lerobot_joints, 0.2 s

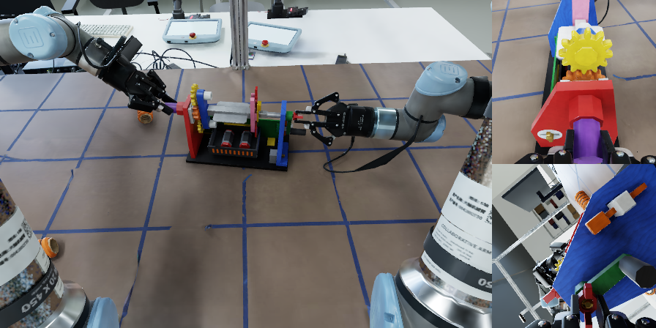R joints 69 -62 111 -54 -11 -49, 529 -147 152, 17 99 0, -59 10 -80, 19. L joints -76 -114 -97 -83 46 -235, 583 187 155, -11 -74 -66, -98 18 -4, 27. Camera -16 -11 612, 65 0 -76, -2 -100 -2
{"right_j1.pos": 69.4, "right_j2.pos": -61.7, "right_j3.pos": 110.8, "right_j4.pos": -54.2, "right_j5.pos": -10.8, "right_j6.pos": -49.4, "right_grip.pos": 22, "left_j1.pos": -76.4, "left_j2.pos": -113.6, "left_j3.pos": -97.2, "left_j4.pos": -82.6, "left_j5.pos": 45.9, "left_j6.pos": -234.6, "left_grip.pos": 31}

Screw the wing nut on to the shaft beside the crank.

{"right_j1.pos": 69.9, "right_j2.pos": -59.5, "right_j3.pos": 108.2, "right_j4.pos": -45.1, "right_j5.pos": -10.3, "right_j6.pos": -11.8, "right_grip.pos": 0, "left_j1.pos": -76.3, "left_j2.pos": -113.6, "left_j3.pos": -97.1, "left_j4.pos": -82.6, "left_j5.pos": 46.0, "left_j6.pos": -234.6, "left_grip.pos": 0}
